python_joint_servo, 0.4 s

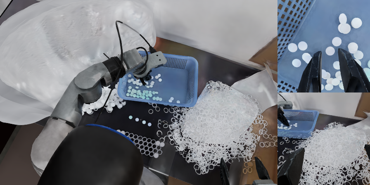R joints 18 -15 -71 -40 21 45 82, 163 -284 180, 89 35 -28, 36 -93 -1, 82. L joints -83 20 -72 50 -60 62 -20, 373 42 17, 21 -21 -95, -69 -73 1, 19. Camera 62 -41 753, 31 11 -94, 35 -94 0
right.servo_j([0.318, -0.260, -1.242, -0.690, 0.359, 0.791, 1.430])
right.gripper.move(0.082)
left.servo_j([-1.444, 0.352, -1.260, 0.874, -1.048, 1.085, -0.345])
left.gripper.move(0.019)

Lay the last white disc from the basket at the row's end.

left.servo_j([-1.439, 0.359, -1.259, 0.865, -1.050, 1.081, -0.340])
left.gripper.move(0.000)
